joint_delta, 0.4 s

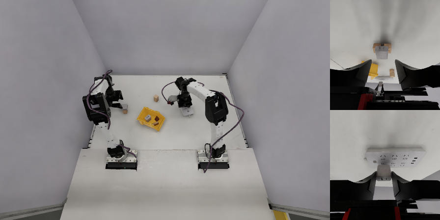R joints 27 119 96 -64 2 -71, 374 -158 91, 3 1 -100, 97 23 4, 48. L joints 13 115 93 -67 0 -79, 376 355 97, -2 0 -100, 100 9 -1, 79. Camera -184 18 974, 49 0 -87, 0 -100 0

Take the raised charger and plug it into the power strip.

R500507502498499510456 L500500500500500500501
